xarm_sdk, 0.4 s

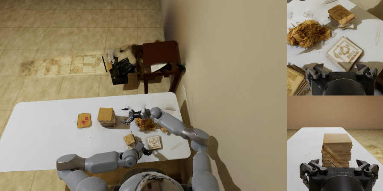R 518 205 131, 9 95 -31, 100 -9 0, 101. L 295 -6 73, 40 -38 -84, -64 -77 5, 92. Camera 75 38 1274, 48 -2 -88, -2 -100 1
right.set_servo_cartesian([517.7, 204.6, 131.5, -179.7, -71.9, 84.5])
right.set_gripper_position(843)
left.set_servo_cartesian([294.8, -5.9, 73.1, 176.5, -33.2, -37.7])
left.set_gripper_position(768)

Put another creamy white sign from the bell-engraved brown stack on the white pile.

right.set_servo_cartesian([517.7, 204.8, 131.4, -179.7, -71.9, 84.5])
right.set_gripper_position(849)
left.set_servo_cartesian([276.1, 23.4, 86.6, 176.0, -29.3, -29.5])
left.set_gripper_position(766)
